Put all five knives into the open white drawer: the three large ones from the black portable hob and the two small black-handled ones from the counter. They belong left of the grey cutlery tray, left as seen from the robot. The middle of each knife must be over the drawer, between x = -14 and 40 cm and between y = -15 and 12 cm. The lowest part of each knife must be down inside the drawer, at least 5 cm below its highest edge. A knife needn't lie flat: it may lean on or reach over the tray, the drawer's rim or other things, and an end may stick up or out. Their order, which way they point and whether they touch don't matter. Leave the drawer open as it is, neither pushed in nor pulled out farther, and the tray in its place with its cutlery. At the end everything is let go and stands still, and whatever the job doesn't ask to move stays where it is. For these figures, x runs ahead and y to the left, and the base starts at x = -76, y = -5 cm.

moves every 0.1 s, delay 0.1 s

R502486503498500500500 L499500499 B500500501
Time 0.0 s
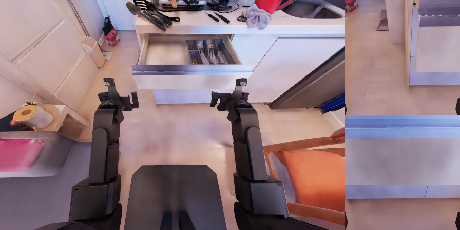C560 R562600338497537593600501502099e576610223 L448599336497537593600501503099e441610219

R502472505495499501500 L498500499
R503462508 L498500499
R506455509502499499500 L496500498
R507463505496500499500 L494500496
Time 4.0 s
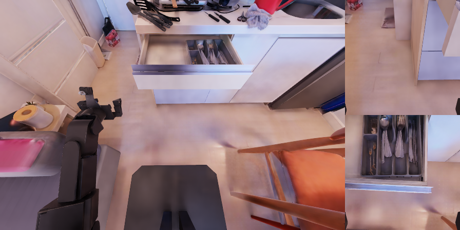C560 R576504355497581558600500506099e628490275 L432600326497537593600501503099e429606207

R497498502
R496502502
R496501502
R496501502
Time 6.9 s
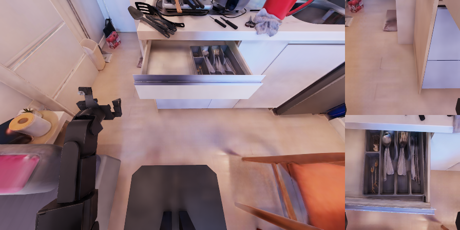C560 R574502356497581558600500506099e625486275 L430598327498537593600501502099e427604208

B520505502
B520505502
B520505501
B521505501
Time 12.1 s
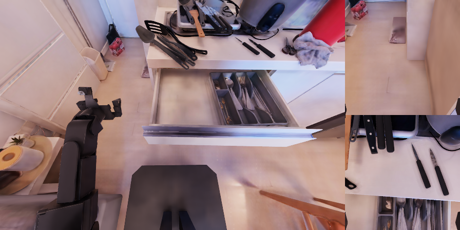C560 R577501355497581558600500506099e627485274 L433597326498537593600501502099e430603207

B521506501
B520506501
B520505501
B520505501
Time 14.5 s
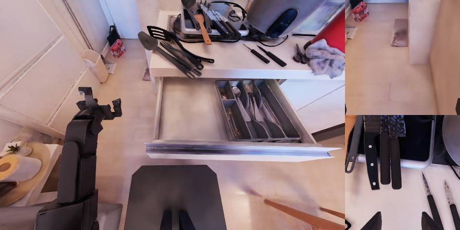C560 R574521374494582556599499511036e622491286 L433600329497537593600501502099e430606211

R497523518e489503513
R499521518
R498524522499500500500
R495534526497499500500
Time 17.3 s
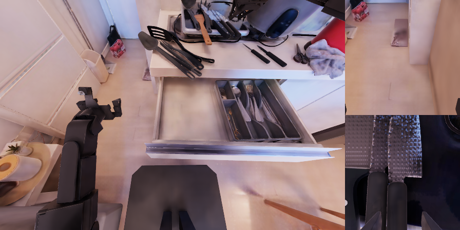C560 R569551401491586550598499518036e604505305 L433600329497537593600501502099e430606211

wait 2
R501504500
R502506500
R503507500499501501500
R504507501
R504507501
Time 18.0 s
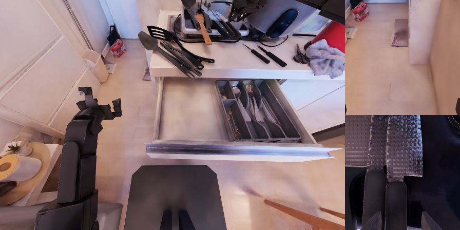C560 R569553401492587549599500517036e604506305 L433600329497537593600501502099e430606211

R503506500
R502507500
R503507500
R504507500
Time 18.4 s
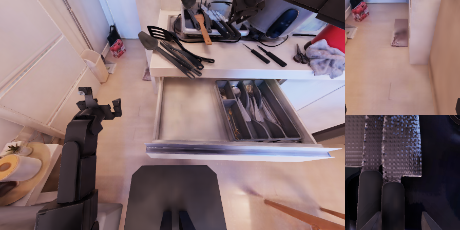C560 R569556401491586550598500517036e604507306 L433600329497537593600501502099e430606211

R505508500
R505510499
R505511499
R504510499
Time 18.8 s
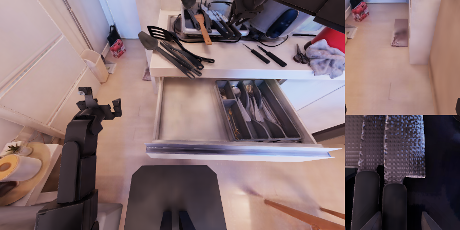C560 R569558401491586550598500517036e604508306 L433600329497537593600501502099e430606211

R505508499
R504507499
R504510499
R504513499
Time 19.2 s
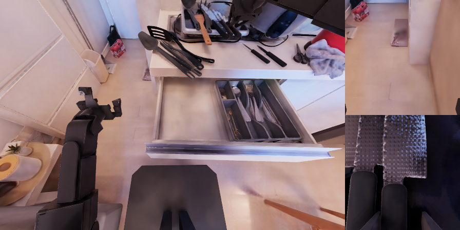C560 R569559402491586550598501517036e604509306 L433600329497537593600501502099e430606211

R500500500500500500500
R500500500
hold
hold
R501500500500500500464
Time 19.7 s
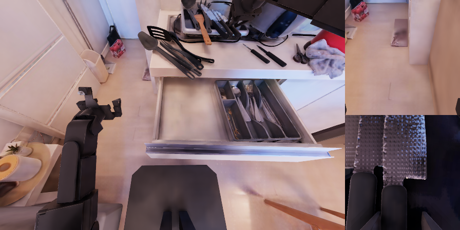C560 R569559402490586550598501517036e604509306 L433600329497537593600501502099e430606211

R500500500500500500464
R501500500500500500478
R501500500500500500479
R501494500500500500479
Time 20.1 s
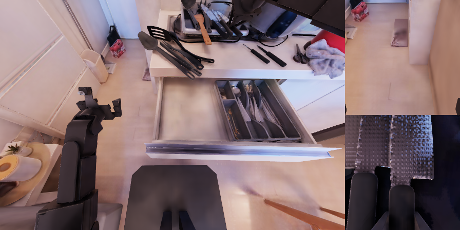C560 R569559402490586550598501518022e604509306 L433600329497537593600501502099e430606211

R501487500
R502477495
R502466491
R502463484503499500490
R503468477503499500490
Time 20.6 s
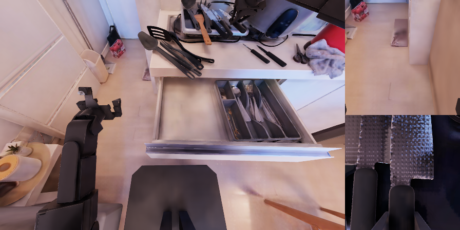C560 R570551399492587550599500516022e605506305 L433600329497537593600501502099e430606211

R503484481
R499491491501497501490e511501493
R497493497
R498494498
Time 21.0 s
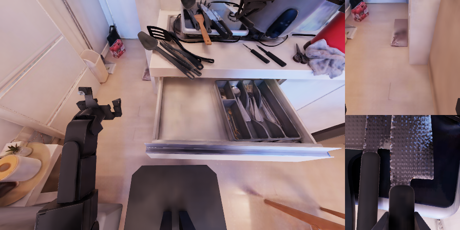C560 R571547395491586550599501516022e609504302 L433600329497537593600501502099e430606211

R500498498
R500498498
R501499498
R501499498
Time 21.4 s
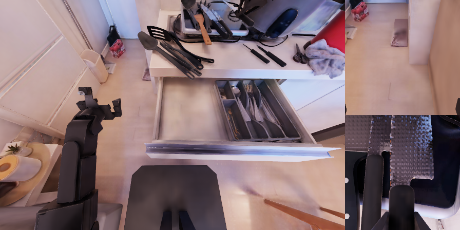C560 R570547395491586550599501517022e610504301 L433600329497537593600501502099e430606211

hold
hold
hold
hold
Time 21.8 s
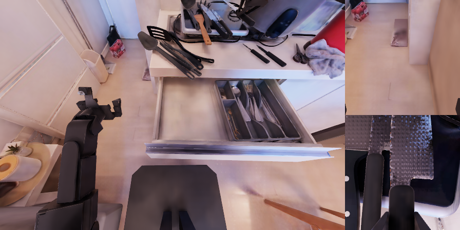C560 R571547395490586550599501517022e612504300 L433600329497537593600501502099e430606210

hold
R498501485501495500490
R495501470501490501490
R496501471500491501490
R494501471500490501490
R490501467500488501490
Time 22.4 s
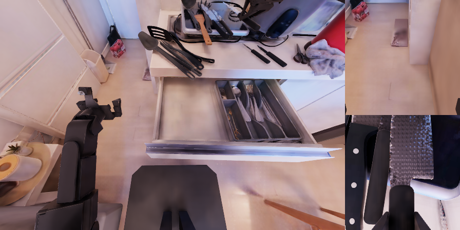C560 R570547385485585550596501528022e619505294 L433600329498537593600501502099e430606211

R491501460500487501490
R494501471500491501490
R492501472500490501490e515510485
R490501467500488501490e516512483
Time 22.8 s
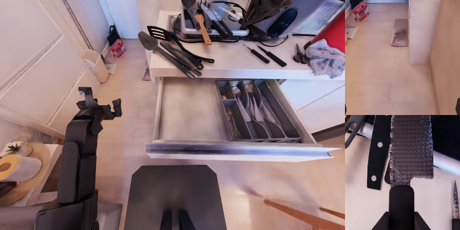C560 R568547372476585547591502542022e627507287 L433600329498537593600501502099e430606211

R492503461500487502490
R496501471500491501490
R494500472500491501490
R491500467500488501490
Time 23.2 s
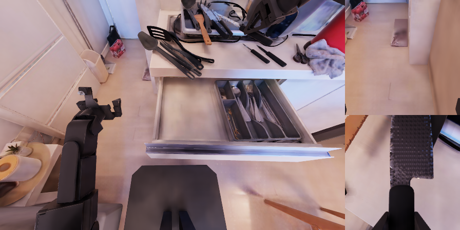C560 R566547360469585543584503555022e633509280 L433600329497537593600501502099e430606211

R492501461500487501490
R496501472500492501490
R494501472499491501490
R491501467499488502490
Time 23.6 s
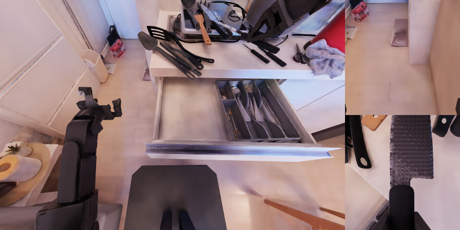C560 R564548348462584538574504567022e637510273 L433600329497537593600501502099e430606211

R494502462500488501490e512509480
R497502472500492501490e509508485
R493504471499492501490
R492505468499490500490
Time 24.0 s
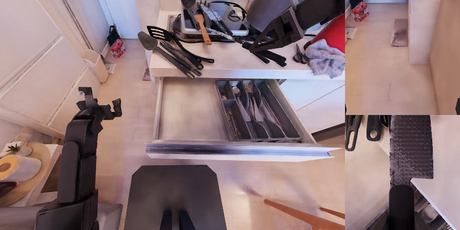C560 R562548336457584532565505576022e641512267 L433600329497537593600501502099e430606211

R492507461498489500490
R495506472498493500490
R495509474498494498490
R493514470497493497490
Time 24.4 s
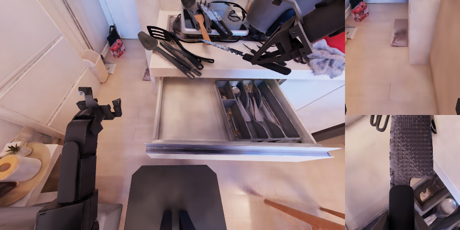C560 R560550325454585526556505583022e643512262 L433600329497537593600501502099e430606211

R492519463496492497490
R494516472496494497490
R495520476496496496490
R494525477496498494490
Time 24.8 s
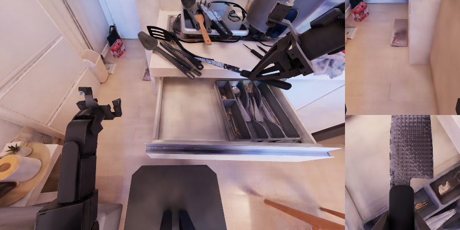C560 R558556314456588519550506586022e644513260 L433600329497537593600501502099e430606211

R492531470494498493490
R492522475495497495490
R486523481496499497490
R483528487497503497490
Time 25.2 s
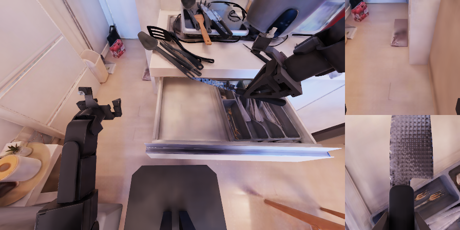C560 R557564307463591516552506585022e643515262 L433600329497537593600501502099e430606211

R475535481495502498490
R479524483496499499490e490518524
R477521490497502501490e487521525
R472522500500508503490
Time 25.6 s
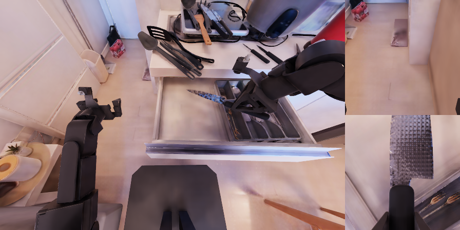C560 R551576303467593517561507579022e639521271 L433600329497537593600501502099e430606211

R464526498500506503490
R464527495499506503490
R465526499500508504490
R467523500500507504490
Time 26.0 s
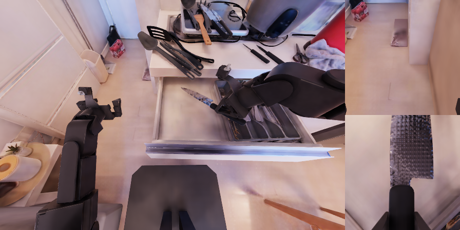C560 R540585307466591526572507569022e630531283 L433600329497537593600501502099e430606211

R467524499500507504490
R467524502502508504490e465541525
R467524500500507504490e465541521
R470526500499507503490
